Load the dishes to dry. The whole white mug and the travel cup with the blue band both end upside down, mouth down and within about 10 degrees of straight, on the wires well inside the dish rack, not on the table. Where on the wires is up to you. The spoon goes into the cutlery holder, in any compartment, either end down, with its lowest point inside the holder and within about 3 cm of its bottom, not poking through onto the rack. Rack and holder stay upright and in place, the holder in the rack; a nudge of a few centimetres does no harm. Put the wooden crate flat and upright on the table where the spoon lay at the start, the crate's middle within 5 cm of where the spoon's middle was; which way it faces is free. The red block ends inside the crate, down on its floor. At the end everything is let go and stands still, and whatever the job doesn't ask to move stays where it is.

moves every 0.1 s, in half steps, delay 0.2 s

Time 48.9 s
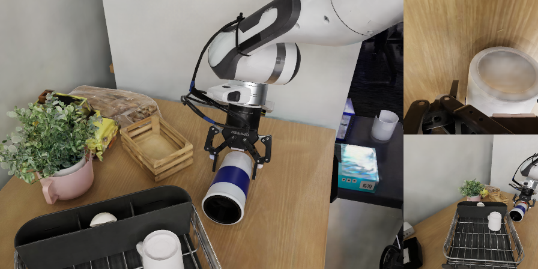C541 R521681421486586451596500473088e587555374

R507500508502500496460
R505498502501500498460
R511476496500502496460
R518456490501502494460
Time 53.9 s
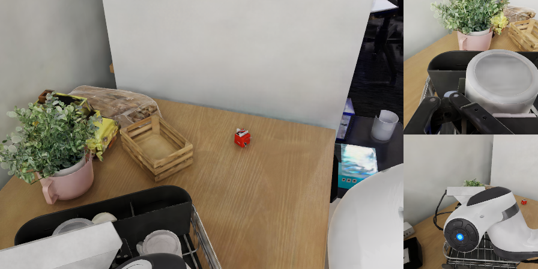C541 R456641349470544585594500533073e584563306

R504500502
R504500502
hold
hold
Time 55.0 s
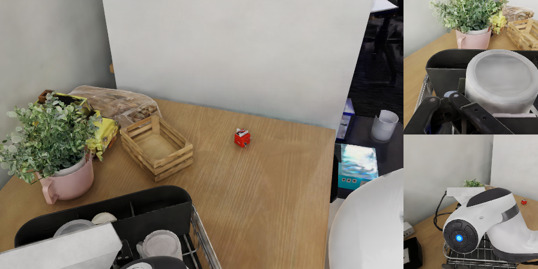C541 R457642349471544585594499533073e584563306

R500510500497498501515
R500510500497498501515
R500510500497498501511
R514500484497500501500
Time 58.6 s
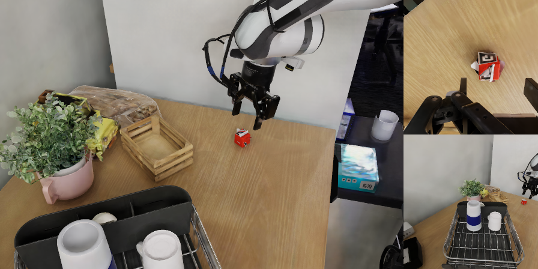C541 R533672461485598488563500423070e601546384

R478502490
R482504492
R489506495
R492506499
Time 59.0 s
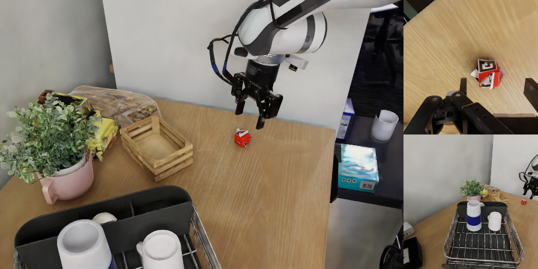C541 R532672460484598487563500423070e601547385

R497506503
R498504504
R500502504
hold
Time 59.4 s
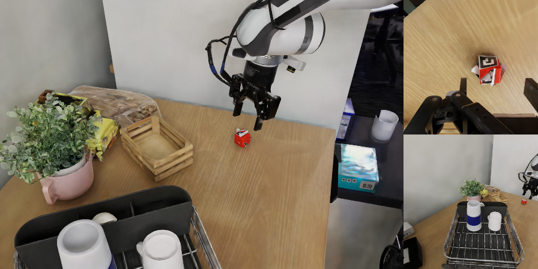C541 R531672460483598486563500422070e601547386

hold
hold
hold
hold
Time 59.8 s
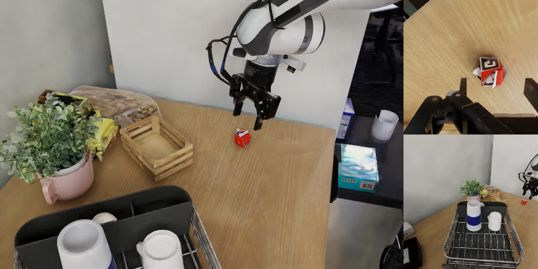C541 R531672461483597486563499422070e601548386

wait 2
R492520503502494501500
R484540506504486502500
R481554503503486503500
R481562503503486503500
R487558505503492503500
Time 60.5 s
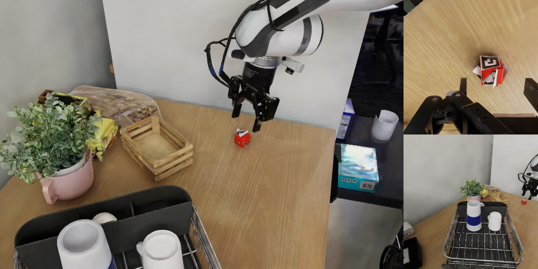C541 R530675459483597485565499424070e600549387

R489550506505494502500
R492538507505496502500
R493528506505496502500
R498514504
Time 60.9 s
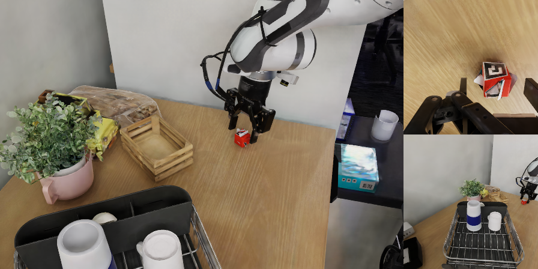C541 R529683458484597484566498425070e598554389

R504504500502496501500
R504498502
R504498502
R504498502
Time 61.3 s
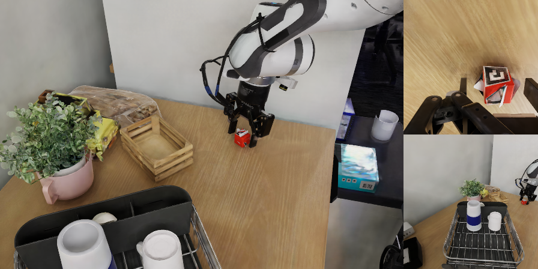C541 R529685458485598484566498425070e598555389

R504498502
R504498502502496501460
R504498502502496501460
R504498502502498501460
R504498502502500501460
R504498502502500501462
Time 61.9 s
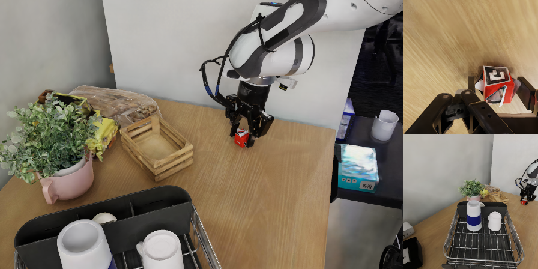C541 R529685458485598484567499426035e598555389

R503498499502500501470
R510480493501500498470
R515462487500502496470
R496440489500504496490
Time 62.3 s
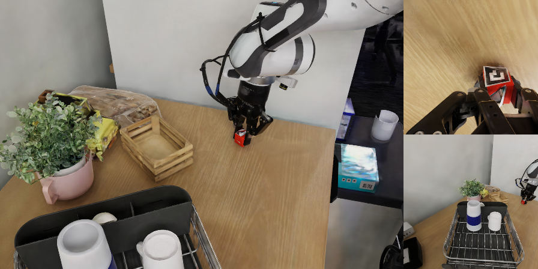C541 R529685459484598485567499426030e598554389

R476422489500508496490
R439406484499514493490
R407398478499520493490
R374408474500526491490
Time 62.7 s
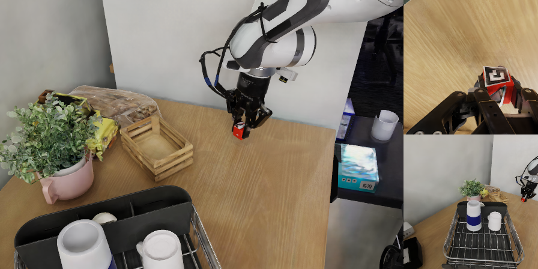C541 R526676459483597485565500424030e598552387

R354422474500530489490
R342450471503538488490
R337476473503544488490
R342520477506552492490
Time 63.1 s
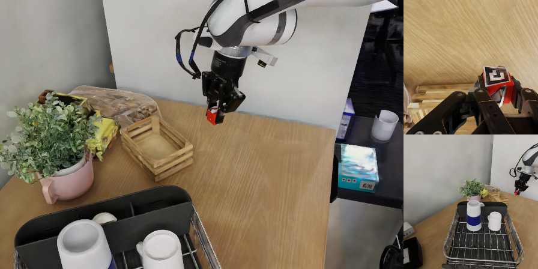C541 R505660453479597485553499416030e594552382

R348554482508556493490
R376586488509556495490
R398604493509554495490
R430604499508540497490
